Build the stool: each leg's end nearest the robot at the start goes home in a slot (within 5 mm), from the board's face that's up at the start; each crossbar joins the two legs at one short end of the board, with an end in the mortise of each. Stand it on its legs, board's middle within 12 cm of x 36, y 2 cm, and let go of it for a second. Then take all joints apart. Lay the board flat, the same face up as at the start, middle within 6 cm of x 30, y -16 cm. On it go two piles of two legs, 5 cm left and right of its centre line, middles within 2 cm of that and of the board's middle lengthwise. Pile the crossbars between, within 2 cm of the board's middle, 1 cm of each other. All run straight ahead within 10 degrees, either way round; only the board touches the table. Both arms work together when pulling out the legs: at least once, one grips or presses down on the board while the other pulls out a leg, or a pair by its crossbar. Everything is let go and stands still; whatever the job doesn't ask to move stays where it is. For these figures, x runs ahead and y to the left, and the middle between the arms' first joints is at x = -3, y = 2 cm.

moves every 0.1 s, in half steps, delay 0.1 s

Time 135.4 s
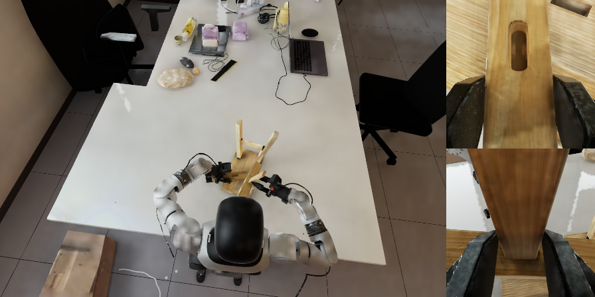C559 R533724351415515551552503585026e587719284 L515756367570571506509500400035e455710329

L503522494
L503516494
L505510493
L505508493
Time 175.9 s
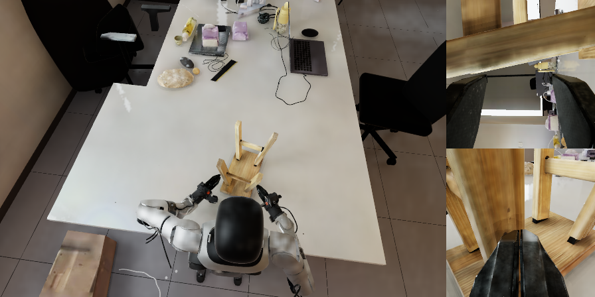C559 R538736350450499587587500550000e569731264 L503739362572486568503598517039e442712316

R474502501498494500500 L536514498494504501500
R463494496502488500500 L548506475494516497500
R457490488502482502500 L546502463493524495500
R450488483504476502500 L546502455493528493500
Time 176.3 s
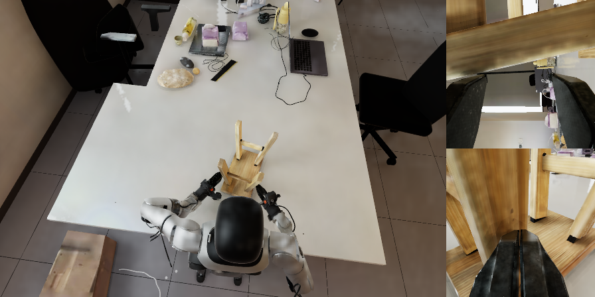C559 R538737352453500588588500547000e569731265 L506740365571487569500598518039e444713318

R447490477502474504500 L532506461491530493500
R443490474502472504500 L519508466489532493500
R434490469502468502500 L511512469487534495500
R432490467504468502500 L505514471487534495500
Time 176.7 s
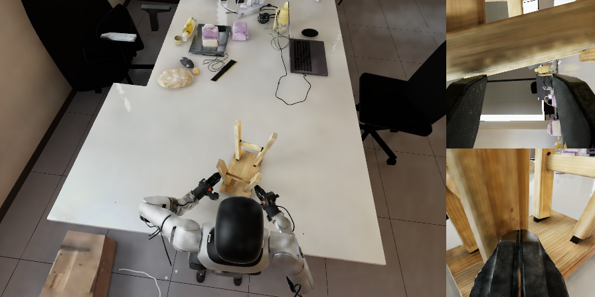C559 R535737350449501586586501551000e569731265 L504740364577488563501598518039e444711318

R430488467504466502500 L505516469488538497500
R430488467504466504500 L508518465486540497500
R432486469504466504500 L512520461486540497500
R437482470506468503500 L518522456483540496500
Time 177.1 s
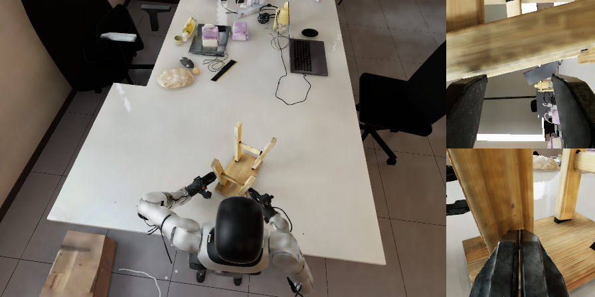C559 R528737347440501580580500560000e569731265 L499740365584489553502598518039e443708319

R445482475506474503500 L526522455483534496500
R454482481505478506500 L532524455484530498500
R464486486504482504500 L523520471486518497500
R473488489502486504500 L515516486488508497500
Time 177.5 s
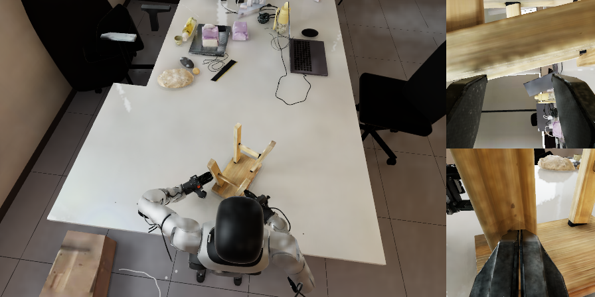C559 R525737345435502576576500565000e570731265 L497741364588489546503598517039e444708320

R483490488502490504500 L506512499490500497500
R489492487502492502500 L499510508492496499500
R493494487502492502500 L491510515494492499500
R495492490502494502500 L490510517496492500500
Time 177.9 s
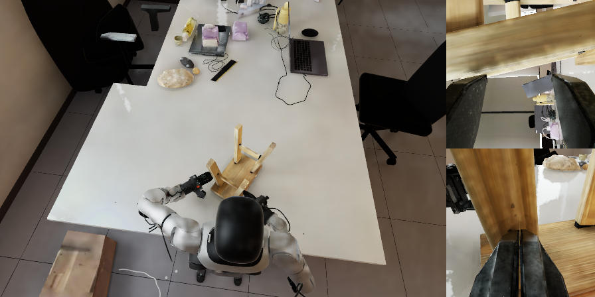C559 R524737344433502574574500567000e570731265 L497741364588489546505599515039e444708321

R499492486 L484508516496492500500
R504492483 L477510514496494502500e495506492
R508494483 L471508515496492502500
R511496487 L471508515498492504500
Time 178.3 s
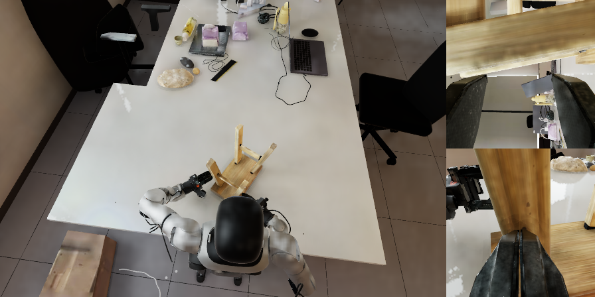C559 R523737341431501573573501569000e570730263 L496741365588487546507599514039e444709321

R509494487 L473508513498494504500
R509496487 L469510513499494506500
R509496489 L471510513499494506500
R506496495 L479510510496494504500
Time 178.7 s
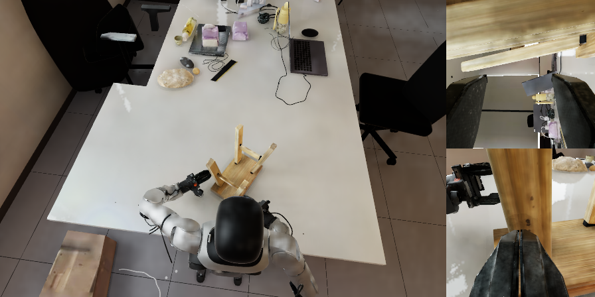C559 R525737339431501572572500569000e570728261 L494740366588487546507599514039e444709320

R504496498 L485510510498492504500
L487510509498492504500
L489510509499494506500
L487512507497494506500
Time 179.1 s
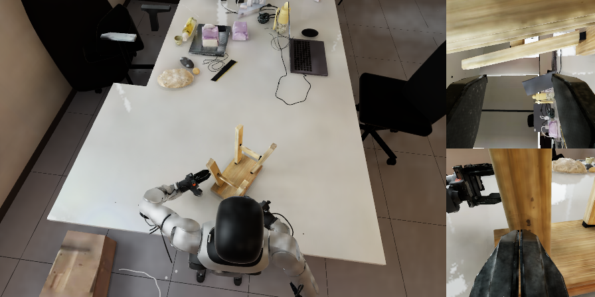C559 R525736338431500572572500569000e571728261 L493740366588487546507599514039e444709320

L490512505496494504500
L492506505
L494502505
L496502502
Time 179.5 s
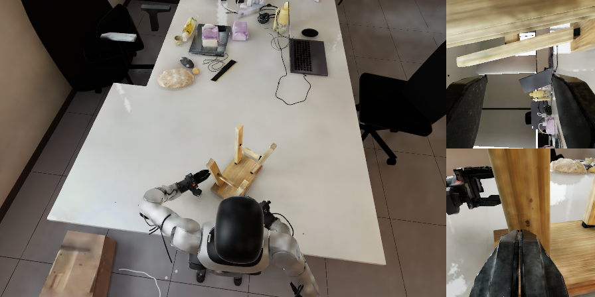C559 R525736338431500573573500569000e571728261 L492741367587489548505599513039e444709320

hold
hold
hold
hold
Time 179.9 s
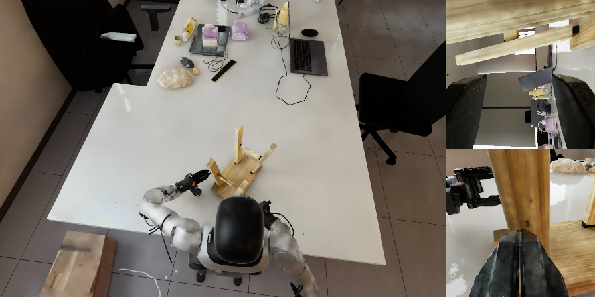C559 R525736338431500573573500569000e572728262 L492742367587490549504599513039e443709320

R522506520496496498540 L483496496496500502500
R544512538492492499540 L467494493492498505500
R562520552486492497540 L457492490488498505500
R564522558484492500532 L461490488488500503500
R563522562484492500519 L461488488486500503500
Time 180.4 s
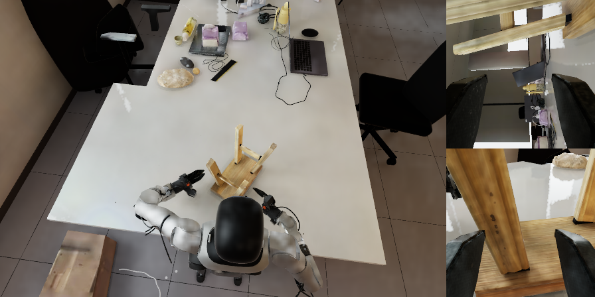C559 R533738345426504568568503574055e576728269 L484741366586496551500600507039e441706318

R561522562484494500508 L461488488488500503500
R555524565482494498500 L459490488488500505500
R551524569482494498500 L459492488488500505500
R547522568484494498500 L459492490488500505500
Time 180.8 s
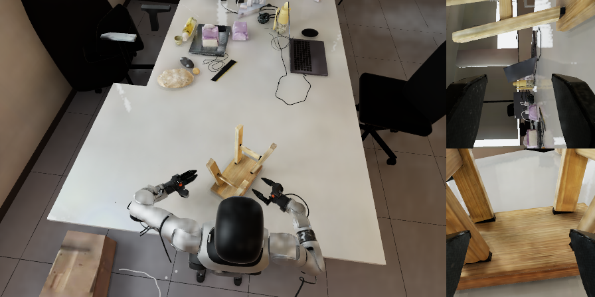C559 R540740355423509563563507577062e579728280 L478739364585501552498600501039e439702316

R535522545486498499500 L471494493492500503500
R530518537488498499500 L477496492492500503500
R524512536492498501500 L477496494494500505500
R524508540492498499500 L477496494494500505500
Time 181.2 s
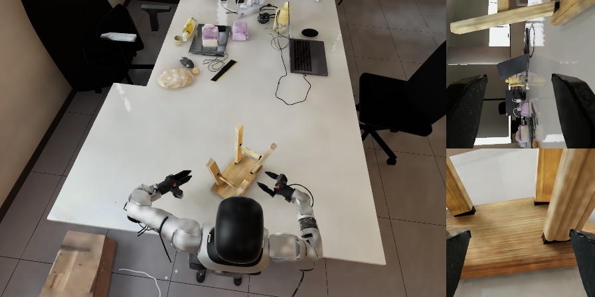C559 R545743363420514559560512579062e580727290 L472738363585505553497600495039e438700315

R519508532494498499500 L481498496
R517508526 L483498496496500502500
R514506523496498498500 L486498497
R514502521 L488498497496500502500
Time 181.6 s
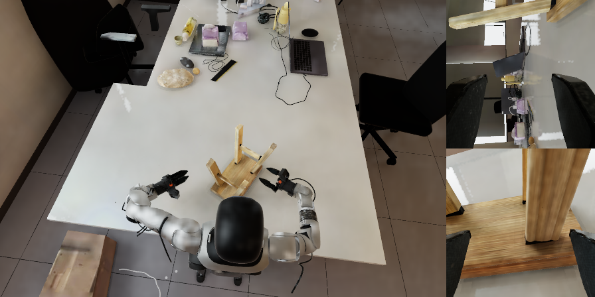C559 R548745368419516556559516579062e578726297 L469738362584508553496600492039e437699314

R512500523 L488498497
R512500521500500498500 L490498497
R510500521500498498500 L490498499498500504500
R508498515 L492498499
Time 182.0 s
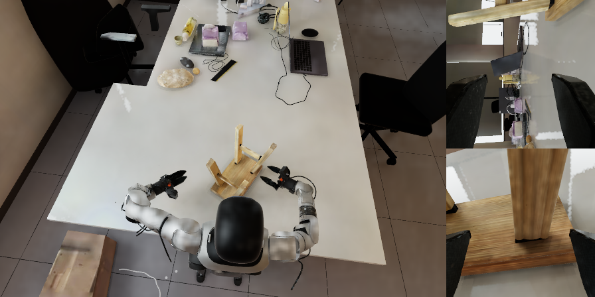C559 R549746370419517555558517580062e578725301 L468737362584509553495599491039e437699314

R505498510 L494500499e497504492
R503496506 L498502498e497506492
R503494508
R503494508 L498494504
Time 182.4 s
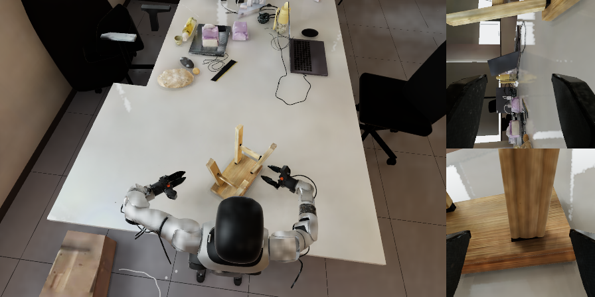C559 R550746371418517555557517580062e577724303 L467738362584510553494599490039e437699313

R503494508
R501492506
R500494504
R500496504
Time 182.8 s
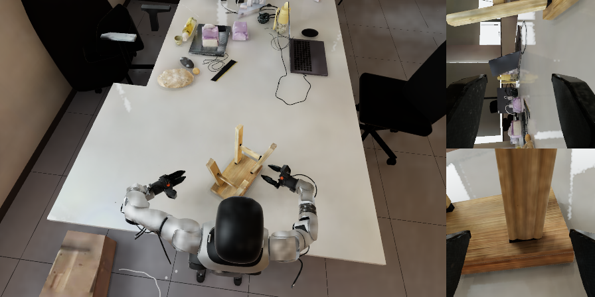C559 R550746371418518555557517580062e577724303 L467737362584511553494599491039e436699313

R500498504
R502498502
hold
hold
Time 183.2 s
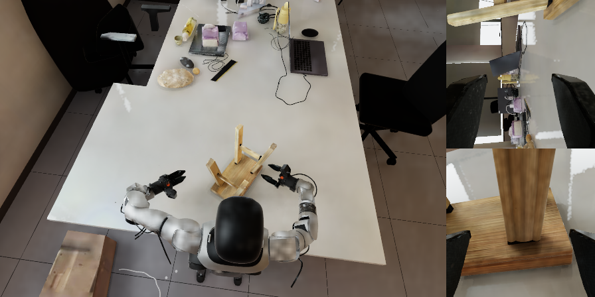C559 R550745372418518555558516580062e577724304 L467737362584510553494599491039e436699313

hold
R485504510
R470508521
R462512526
R468514521
R476510519
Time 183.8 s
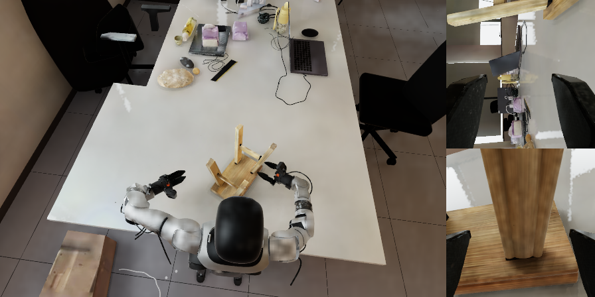C559 R545746376418517555558517580062e574724306 L467737362584510553494599491039e436699313

R483508512
R485506510
R485506508
R481506510
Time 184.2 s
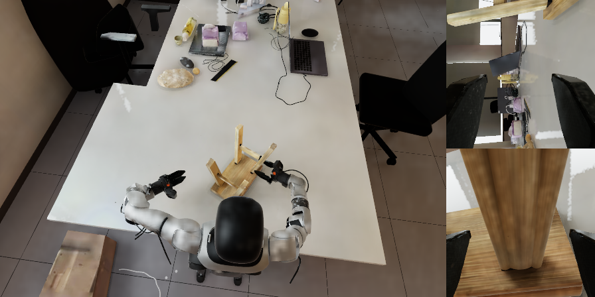C559 R543747378419517556558517580062e573725309 L467737362584510553494599491039e436699313

R483504510
R483506510500496498500
R483506508
R486506503
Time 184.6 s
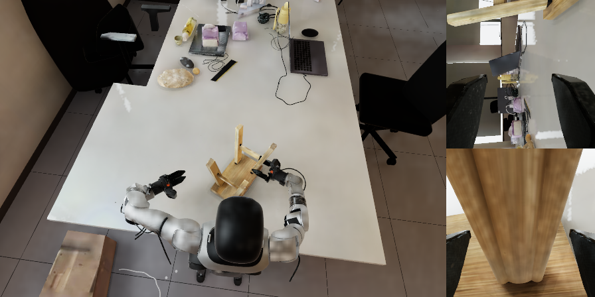C559 R540747380418517555558517580062e571724311 L467737362584510553494599491039e436699313

R492504501
R494500501
R494500501
R492500499
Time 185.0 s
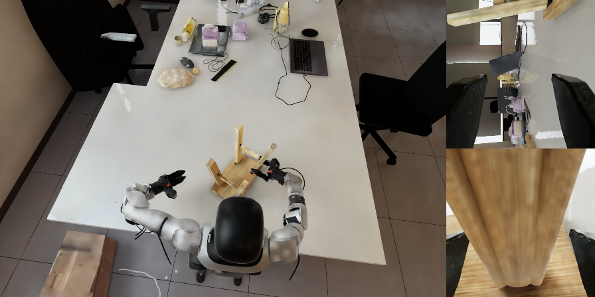C559 R540748380418518555558517580062e570724312 L467737362584510553494599491039e436699313

R494500499
R494500499
hold
hold
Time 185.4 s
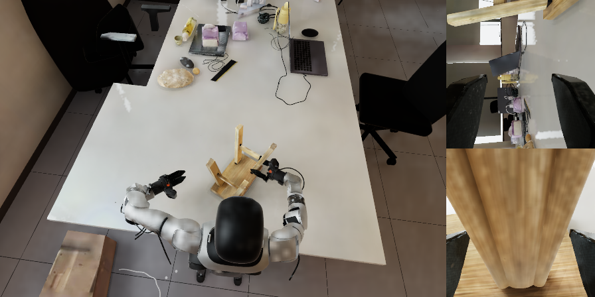C559 R539748380418518554557517581062e570724312 L467737362584510553494599491039e436699313

hold
R500500500500500500460
R500500500500500500460
R500500500500500500460
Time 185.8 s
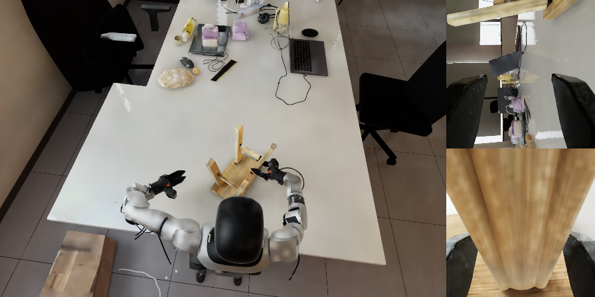C559 R539748380418518554557516581042e570724312 L467737362584510553494599491039e436699313

R500500500500500500466
R500500500500500500466
R500498500500500500466
hold
